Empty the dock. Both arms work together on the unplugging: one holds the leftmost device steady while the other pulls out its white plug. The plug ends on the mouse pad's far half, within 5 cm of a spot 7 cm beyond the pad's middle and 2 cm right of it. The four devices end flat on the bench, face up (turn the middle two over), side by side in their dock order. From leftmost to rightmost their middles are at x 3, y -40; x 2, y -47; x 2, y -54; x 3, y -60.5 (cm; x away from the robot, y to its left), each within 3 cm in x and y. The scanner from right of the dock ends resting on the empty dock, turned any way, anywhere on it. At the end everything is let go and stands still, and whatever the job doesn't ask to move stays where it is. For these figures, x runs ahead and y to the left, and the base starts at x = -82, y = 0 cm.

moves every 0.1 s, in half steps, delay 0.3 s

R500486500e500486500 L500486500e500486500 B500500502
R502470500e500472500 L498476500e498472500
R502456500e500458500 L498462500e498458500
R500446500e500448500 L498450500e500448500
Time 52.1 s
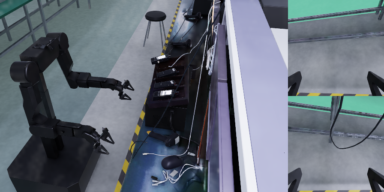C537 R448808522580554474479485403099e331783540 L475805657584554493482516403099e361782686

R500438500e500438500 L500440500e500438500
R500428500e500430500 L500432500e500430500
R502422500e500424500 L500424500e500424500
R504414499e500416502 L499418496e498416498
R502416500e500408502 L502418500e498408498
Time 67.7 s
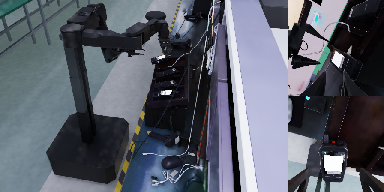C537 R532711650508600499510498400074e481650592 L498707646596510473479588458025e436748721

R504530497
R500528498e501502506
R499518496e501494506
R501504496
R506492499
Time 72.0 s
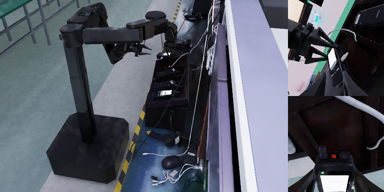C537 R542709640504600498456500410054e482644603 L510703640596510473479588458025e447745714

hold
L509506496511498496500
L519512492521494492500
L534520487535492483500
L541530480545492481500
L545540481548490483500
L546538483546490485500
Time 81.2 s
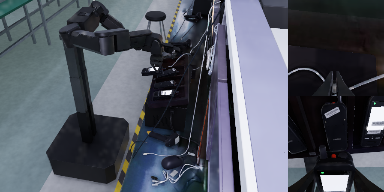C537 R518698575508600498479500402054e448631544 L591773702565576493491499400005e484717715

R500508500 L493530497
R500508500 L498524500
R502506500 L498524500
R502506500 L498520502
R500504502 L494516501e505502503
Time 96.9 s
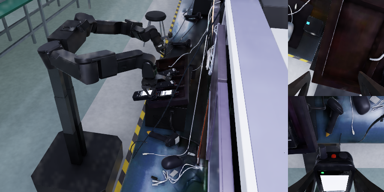C537 R507697515508600498480500402054e437631483 L531709642545589500515493401071e471677700

B500480500
B500480500
B500480500
B500480500
B500480500
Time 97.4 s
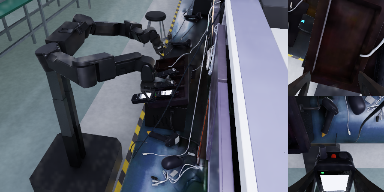C537 R506697509508600498480500402054e436631477 L530709636545589500515493401071e470677695

B500480500
B500480500
B500480500
B500480500
B500480500
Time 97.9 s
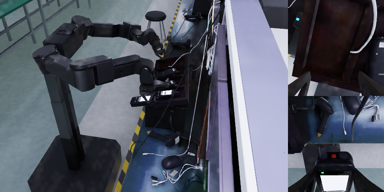C537 R504697503508600498480500402054e435631471 L528709630545589500515493401071e469677688

B500480500
B500480500
B500480500
B500479500
B500479500
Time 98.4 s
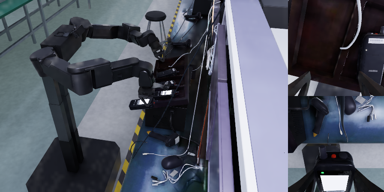C537 R503697497508600498480500402054e433631465 L527709624545589500515493401071e468677683

B500479500
B500480500
B500480500
B500480500
B500480500
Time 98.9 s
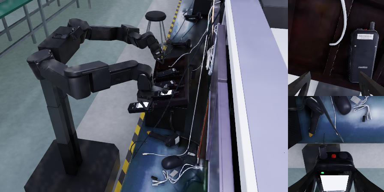C537 R502697491508600498480500402054e432631459 L526709618545589500515493401071e467677676

B500480500
B500480500
B500480500
B500480500
B499480500
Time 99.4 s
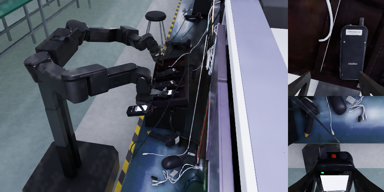C537 R501697485508600498480500402054e431631453 L525709612545589500515493401071e465677670

B499480500
B500480500
B500485500
B500490500
B500494500
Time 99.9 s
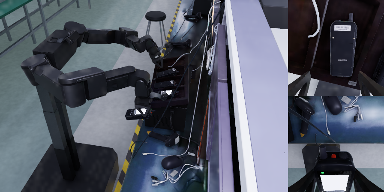C537 R500697479508600498480500402054e430631448 L524709606545589500515493401071e464677665

hold
hold
hold
hold
R502522500500500502490 L506514499
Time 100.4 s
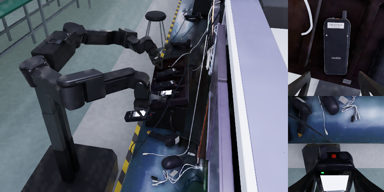C537 R499697477508600498480500402054e430633445 L523709604545589500515493401071e464678662

R504544499501500504490 L512530498500502500500
R506584497502500512490 L514546499498504502500
R511606496503500514490 L513560495e499516496
R516630497501502516490 L514550497e503502495
R516640497502502520490 L515532505
R518644497504502520490 L515524503
R519642494501502518490 L510528498
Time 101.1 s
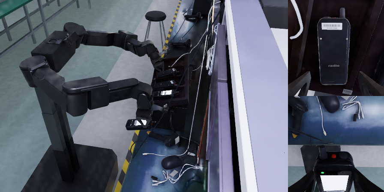C537 R501717476502600500480500402054e435643447 L526718603545589498512492401071e463682662

R517644491501504516490 L503524495e503498495
R519648490501504516490 L500516498e504490499
R513626491500504512490 L501504504
R510602490497506507490 L503496504
R506580491
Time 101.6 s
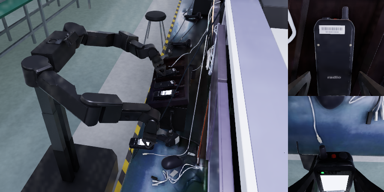C537 R505756476485599504482501402054e447664457 L529722603545589498512492401071e464682661

R509572492
R504556497
R498544500e502538522 Le502484502
R502526500 Le502484502
R507518505 L503492506
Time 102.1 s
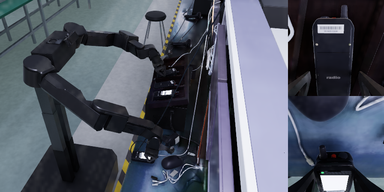C537 R505773475483599504480501402054e451678465 L529722603545589498512492401071e464681660

R508508511
R507502513
R507500513
R504500511
R502500510
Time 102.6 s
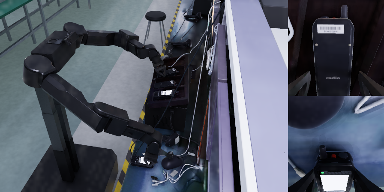C537 R505778473483599502480499402054e451683468 L529722603545589499512492401071e464680660

R501500506
R501498504
R501498504
hold
hold
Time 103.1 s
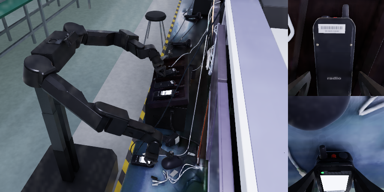C537 R505778474483599503480500402054e451683468 L529722603545589499512492401071e464680661

hold
R500498500500500500514 L500498500500500498460
R500498500500500500510 L500498500500500498460
R500498500500500500509 L498500500500500500460
L498500500500500500460
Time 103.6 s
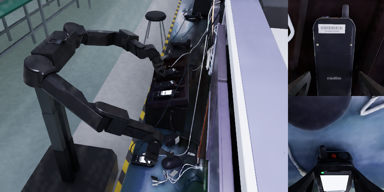C537 R505778474483599503480500402054e451683468 L529722603546589499512492401058e464680661

L500500500500500500460
L500500500500500500460
R504476499 L504478501
R508450499 L509460504
R515410495 L511438506
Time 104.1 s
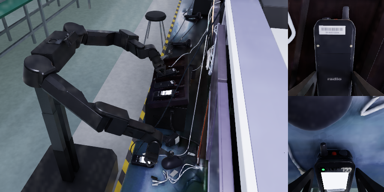C537 R505778475483599503480500402062e451680468 L529722603545589499513492401053e465678661

R521378484503500493500 L509426506
R505376481515504485500 L493422493495504497490
R482392493529506480500 L476420480491508496490e497446515
R457414508544504473500 L454442439471518495490e487494519
R447426522551504468500 L443458411453526490490
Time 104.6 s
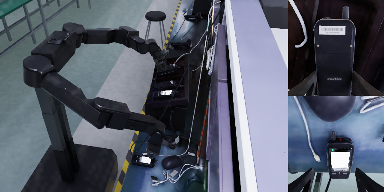C537 R509759477487599507480504402062e447673460 L529710605544590498513491401053e464675662

R437428524553502466506e368524384 L424486390442530497490
R432438527553502468506e366544403 L420498389443530499490
R430440529555504467505 L425482382442532495490
R435432524553504468500 L424478380440532495490
R438428518551504466500 L424484386440530497490
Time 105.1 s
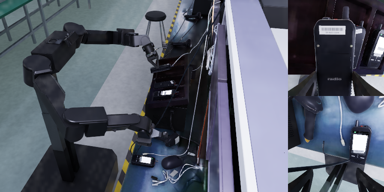C537 R500741483516587547485549414067e425670436 L515704586542581458496456410053e459685664

R438434518551506468500e387544464 L424486390440528497490
R434440517549506470500e392552476 L425484392440528497490
R437436520553506468500 L423484394439528499490
R438428518553506466506 L425486396441526501490e434616409
R438426516553508466506 L428490398442526503490e430606399
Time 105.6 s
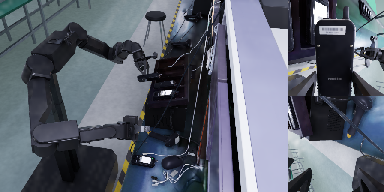C537 R487725492539546579504585448068e399681426 L497701558526546415473419447053e449714654

R445432533549506470506 L440492408448524504490
R457428551546504473500 L456500427458518506490
R480430565529498482500e489564529 L472502448470512504490
R492442563513498491500 L478502459478510504490
R500454551505498495500 L490504478491504504490
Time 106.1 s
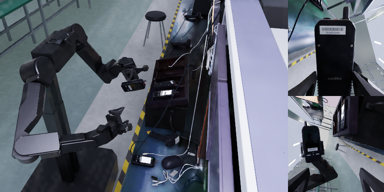C537 R474707500551494586530595489076e381697427 L478697534503500400464407499053e435737635

R499460545501496496500 L496504489
R501472526e509522515 L497498493
R497482515e500520512 L497498493
R498486502 L497498493
R496498501 L497498493
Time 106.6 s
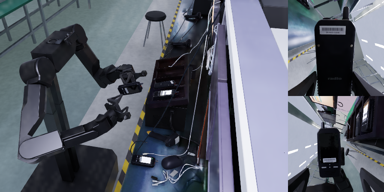C537 R474700509551491586532594491076e382704430 L477698531501494400466406505053e432740630

L497498494
R496498501
hold
hold
hold
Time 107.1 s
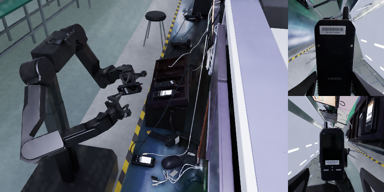C537 R474699510550489586533594493076e382707432 L476698530501493400466406506053e432740629

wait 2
R509494515502500500500
R518490531502498498500
R527482554506496497500
R534476571507496497500e556568558
R529484566506494497500e549568562
R522472553511496494500
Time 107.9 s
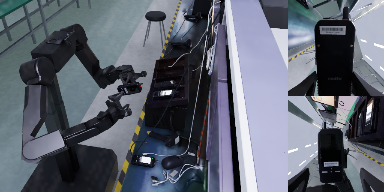C537 R477698514551488585533594494076e385710434 L476698530501493400466406506053e432741629

R519486533
R520488529
R513488526e521526533
R506496519e510526529
R505490505504502499460
